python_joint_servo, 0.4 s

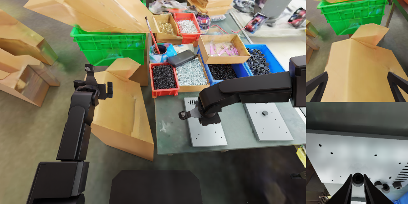R joints -67 35 114 -94 -50 22 66, 451 -197 57, 0 -21 -98, 99 12 -3, 19. L joints 5 -8 0 92 1 1 -41, 600 269 108, 83 9 -55, 3 -99 -12, 99. Torso joints 42. Base. Camera 218 26 593, 52 0 -86, 0 -100 1
right.servo_j([-1.171, 0.619, 1.990, -1.638, -0.881, 0.392, 1.144])
right.gripper.move(0.019)
left.servo_j([0.090, -0.148, 0.006, 1.612, 0.026, 0.015, -0.722])
left.gripper.move(0.099)
torso.move(0.042)
base.move(0.000, 0.000, 0.000)

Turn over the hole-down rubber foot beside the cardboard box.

right.servo_j([-1.178, 0.672, 1.921, -1.535, -0.840, 0.563, 0.788])
right.gripper.move(0.014)
base.move(0.000, 0.000, 0.001)
